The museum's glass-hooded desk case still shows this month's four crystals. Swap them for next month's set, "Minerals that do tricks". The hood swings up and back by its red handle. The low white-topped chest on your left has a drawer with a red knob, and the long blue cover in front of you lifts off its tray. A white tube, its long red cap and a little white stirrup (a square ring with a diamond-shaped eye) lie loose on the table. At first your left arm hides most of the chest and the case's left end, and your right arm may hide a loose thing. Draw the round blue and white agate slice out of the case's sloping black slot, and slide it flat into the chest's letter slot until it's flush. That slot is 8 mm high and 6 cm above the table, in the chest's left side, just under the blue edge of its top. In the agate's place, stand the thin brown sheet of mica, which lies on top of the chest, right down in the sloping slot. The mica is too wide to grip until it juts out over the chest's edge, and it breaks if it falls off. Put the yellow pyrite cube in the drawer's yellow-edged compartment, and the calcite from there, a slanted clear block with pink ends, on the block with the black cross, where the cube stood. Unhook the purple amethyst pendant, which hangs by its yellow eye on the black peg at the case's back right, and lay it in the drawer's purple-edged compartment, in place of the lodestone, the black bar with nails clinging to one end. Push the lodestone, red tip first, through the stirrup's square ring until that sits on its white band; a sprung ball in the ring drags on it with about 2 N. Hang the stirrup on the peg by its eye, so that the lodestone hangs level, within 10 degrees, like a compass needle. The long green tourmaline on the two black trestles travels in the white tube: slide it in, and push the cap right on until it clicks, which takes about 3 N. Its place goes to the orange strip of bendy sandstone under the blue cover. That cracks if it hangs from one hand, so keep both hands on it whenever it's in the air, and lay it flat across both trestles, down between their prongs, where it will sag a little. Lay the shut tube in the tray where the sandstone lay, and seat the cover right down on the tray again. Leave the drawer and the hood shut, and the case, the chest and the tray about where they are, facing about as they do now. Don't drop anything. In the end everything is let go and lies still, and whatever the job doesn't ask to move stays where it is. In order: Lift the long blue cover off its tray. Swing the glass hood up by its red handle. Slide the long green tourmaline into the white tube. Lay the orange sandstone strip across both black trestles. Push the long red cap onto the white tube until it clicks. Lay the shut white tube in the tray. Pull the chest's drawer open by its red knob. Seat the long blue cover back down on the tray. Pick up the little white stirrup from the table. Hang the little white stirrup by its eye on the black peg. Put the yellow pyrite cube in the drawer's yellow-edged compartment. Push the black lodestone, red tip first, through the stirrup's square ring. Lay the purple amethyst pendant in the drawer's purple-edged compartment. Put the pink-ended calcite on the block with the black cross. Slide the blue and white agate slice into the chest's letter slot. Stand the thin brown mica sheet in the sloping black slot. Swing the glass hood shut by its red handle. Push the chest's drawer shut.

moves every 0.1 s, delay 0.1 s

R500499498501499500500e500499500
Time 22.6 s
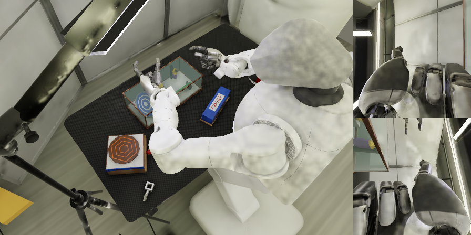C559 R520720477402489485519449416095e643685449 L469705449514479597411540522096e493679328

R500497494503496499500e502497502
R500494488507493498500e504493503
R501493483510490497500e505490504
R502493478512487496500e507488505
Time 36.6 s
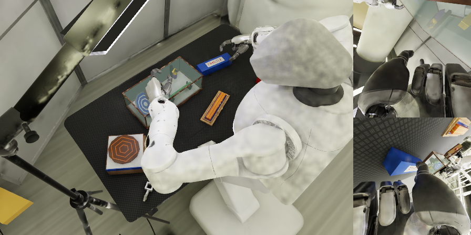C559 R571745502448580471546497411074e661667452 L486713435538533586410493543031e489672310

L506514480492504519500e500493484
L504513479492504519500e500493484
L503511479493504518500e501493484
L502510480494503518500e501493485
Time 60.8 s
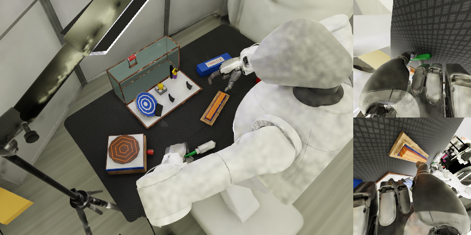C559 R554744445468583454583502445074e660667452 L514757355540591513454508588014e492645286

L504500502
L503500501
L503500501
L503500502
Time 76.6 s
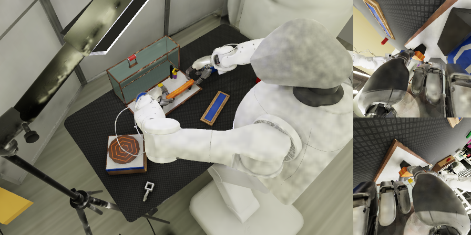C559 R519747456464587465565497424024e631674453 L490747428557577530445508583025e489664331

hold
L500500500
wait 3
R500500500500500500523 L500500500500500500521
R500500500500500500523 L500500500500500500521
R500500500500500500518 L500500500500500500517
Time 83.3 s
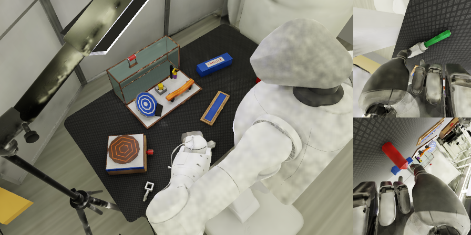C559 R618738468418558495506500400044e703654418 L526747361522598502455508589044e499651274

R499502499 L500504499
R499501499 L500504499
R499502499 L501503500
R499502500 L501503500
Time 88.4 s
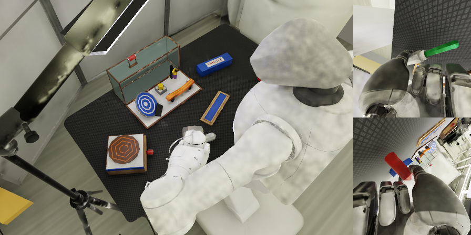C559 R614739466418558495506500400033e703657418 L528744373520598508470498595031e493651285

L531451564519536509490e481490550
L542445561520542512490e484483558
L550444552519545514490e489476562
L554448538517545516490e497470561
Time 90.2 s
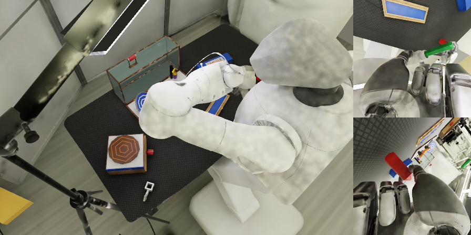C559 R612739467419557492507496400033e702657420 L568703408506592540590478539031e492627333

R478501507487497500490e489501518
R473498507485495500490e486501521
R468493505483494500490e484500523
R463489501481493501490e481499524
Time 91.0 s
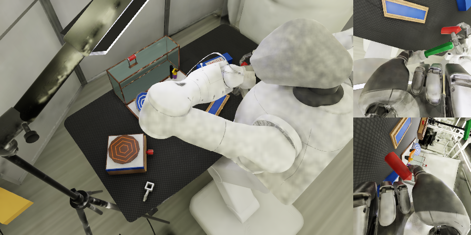C559 R584731467424541449527448419033e688657438 L568703408506591540590478539031e492627333

R456458477481484503490e472494521
R459454473482482504490e472494519
R465451470483481505490e472494517
R470450469485481505490e473493515
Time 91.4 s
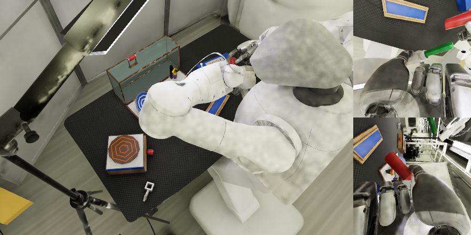C559 R564709455442515420550429450033e675654447 L568703408506591540590478539031e492627333

R476452470487481505490e475493513
R482454471489482505490e477494510
R487460475491484504490e481495508
R491467480493487504490e483495506
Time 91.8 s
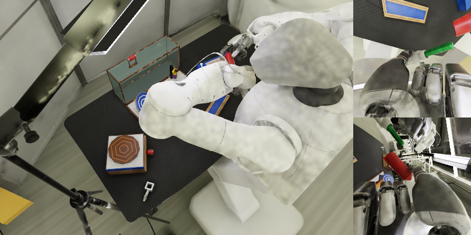C559 R556692444461498408564427475033e666652452 L568703408506591540590478539031e492627333

R495476485495490503490e488496504
R498486491497494502490e493498502
R499495496e497499501
hold
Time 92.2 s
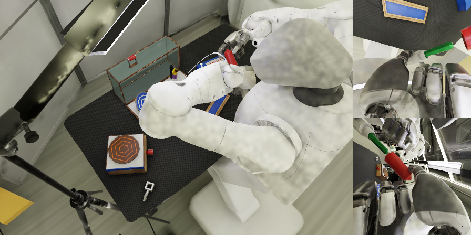C559 R554683438473491404569428488033e661650453 L568703408506591540590478539031e492627333

hold
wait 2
R502500497500501501490 L500500501
R503502494 L499499502
R503504493 L499498502
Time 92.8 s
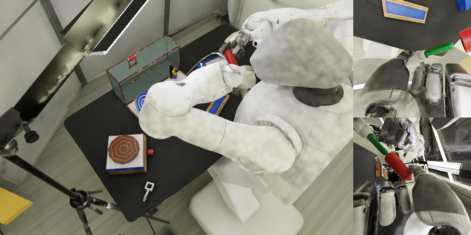C559 R555683437473490404569429488033e662650453 L568703408506591540590478539031e492627333

R503505493 L499498502
R503505495 L499498502e504492502
R503504495 L500498502e504490503
R503504495 L500499502
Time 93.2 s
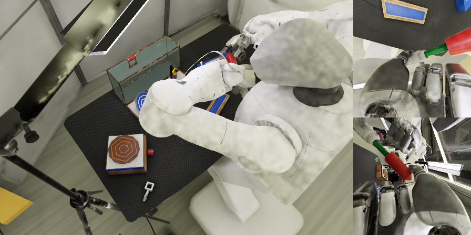C559 R556685435473490404569429487033e664651452 L567702409506591540590478539031e492626334

R503504496 L499499501
R502503496 L499499501
R501503497 L499499502
R502503497
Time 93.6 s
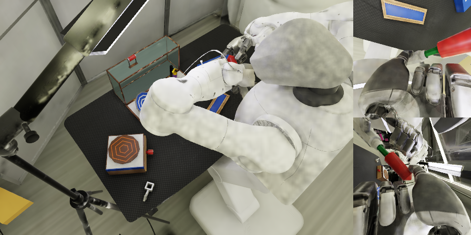C559 R557686433473490404569429487033e665652452 L567702409505591540590478539031e493625334

R502503497 L500499501e504492502
R501502498 Le504491502
R501502497
R501503497 L500499501
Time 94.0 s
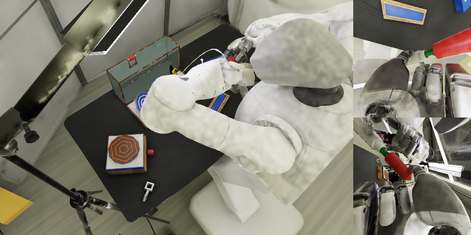C559 R558687431473490404569429487033e666652452 L567701410505591540590478538031e494623335

R502503498
R502502498 L499499501
R501502498
R501502497 L500499501
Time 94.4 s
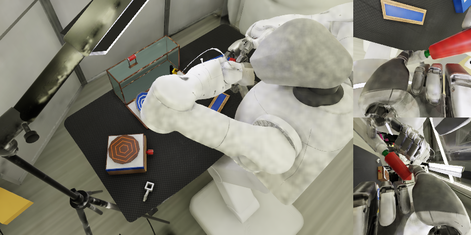C559 R559688430473490404569429487033e666652451 L567701410506591540590478539031e494622335

R501502497 L500499501e504493502
R501503498 L499499501e504493502
R501502498 L499499502
hold
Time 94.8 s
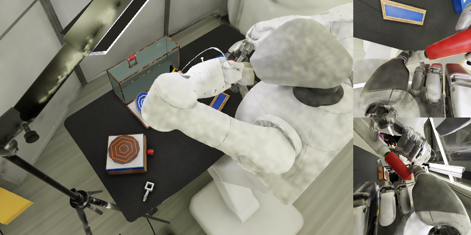C559 R559688429473490404569429487033e667652451 L566701411506591540590478539031e495621335

hold
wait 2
R500502499
R500503497501499500490
R501503496
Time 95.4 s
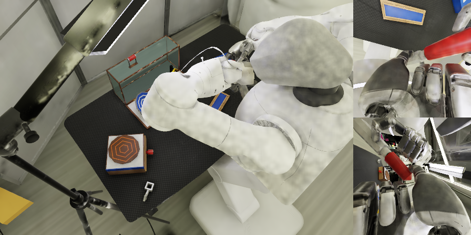C559 R559689429473491404569429487033e667653451 L566701411506591540590478539031e495621335

R502502496
R502502496
R502502497
R502502497
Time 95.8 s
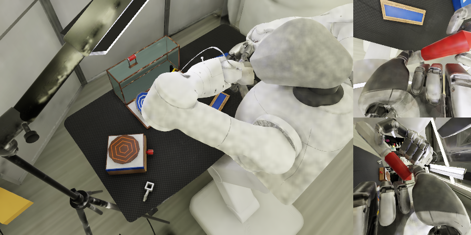C559 R560690427473491404570429487033e668653451 L566701411506592540590478538031e495621335

R501502497
R501502497
R502502497
R502502497
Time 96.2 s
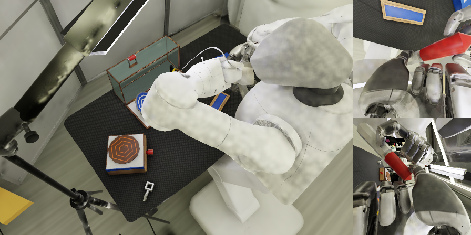C559 R560691426473491404570429487033e668653451 L566701411506592540590478538031e495621335

R502503496
R501502497
R501502498
R501502497
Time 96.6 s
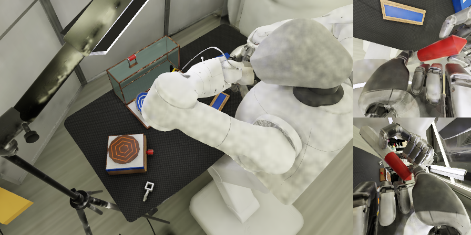C559 R561691425473491404570429487033e669653451 L566701411506592540590478539031e495621335

R502502496
R502502497
R501502498
R501502498
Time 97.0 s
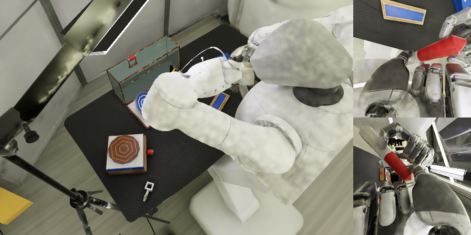C559 R561691424472491404570430487033e669654450 L567701410506592540590478538031e495621335

R501502498
R501502498
R501502498
R501502498
R501502498
R501502498
R501502498500499499522
R501502498500499499522
R501502498500499499518
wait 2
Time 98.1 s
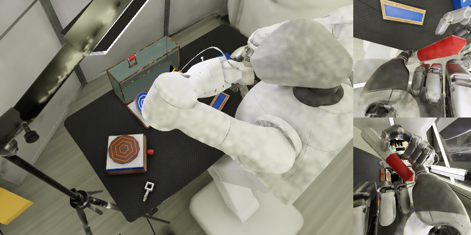C559 R561692424473491404569429487049e669654450 L566701411506591540590478539031e495621335

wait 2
R500499506
R500498512
R500497514
R499496514
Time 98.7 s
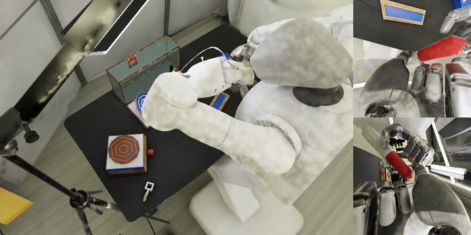C559 R561692427473491404569429488049e668653451 L566701411506591540590478538031e495621335

R499496514
R500497513
R500497512
R499498507
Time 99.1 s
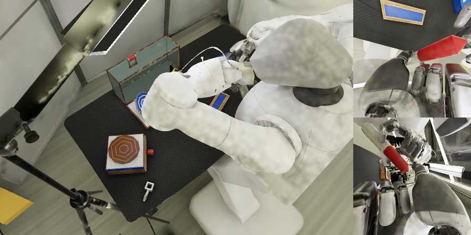C559 R561690433473491404569429488049e667653451 L566701411506591540590478538031e495621335

R499498506
R500496508
R500496508
R500497508
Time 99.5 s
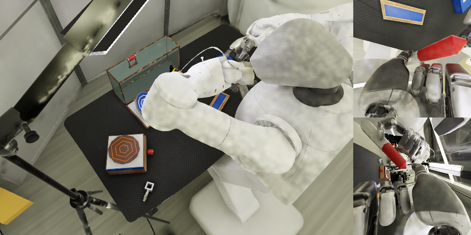C559 R561689436473491404569429488049e666653452 L566701411506591540590478539031e495621335

R500497507
R500497506
R500497506
R499498506
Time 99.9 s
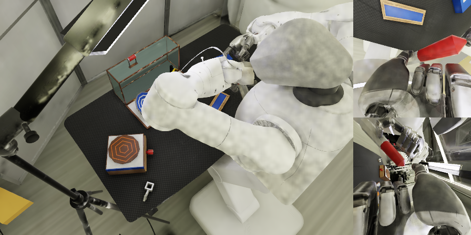C559 R561688439473491404569429488049e666652452 L566701411506591540590478539031e495621335

R499498505
R500498504
R500498504
R500498503
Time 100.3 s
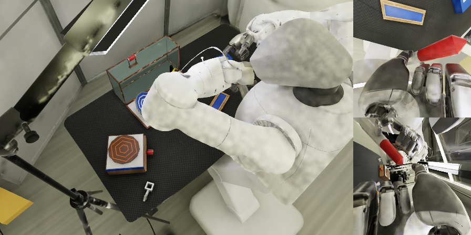C559 R561688441473491404569429488050e665652452 L566701411506591540590478539031e495621335

R500498503
R500498504
R500498504
R500498503
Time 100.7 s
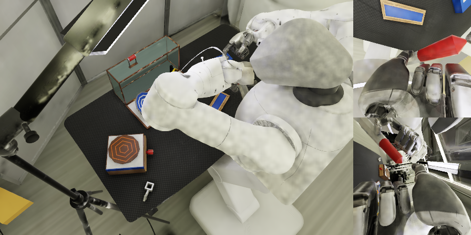C559 R561687442473491404569429488050e665652452 L566701411506591540590478539031e495621335

R499498503
R499498504
R500498504
R500498503
